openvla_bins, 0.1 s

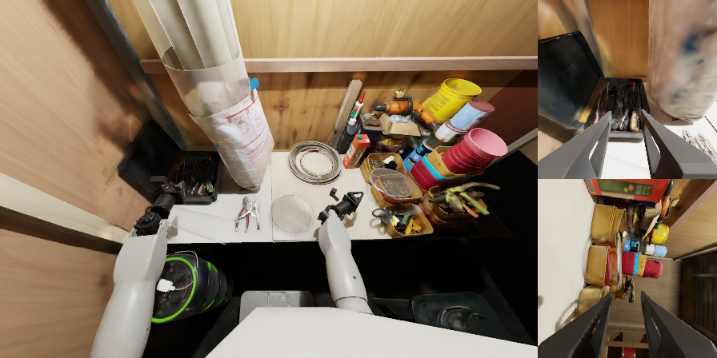R 442 85 827, 84 -44 31, -6 -64 -76, 44. L -385 21 716, -3 -61 79, 100 -2 2, 44. Base. Head 0 56. Camera 872, 0 -56 -83

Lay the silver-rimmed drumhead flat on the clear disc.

135 133 137 124 128 135 123 128 128 128 128 128 128 126 128 128 128 128 128
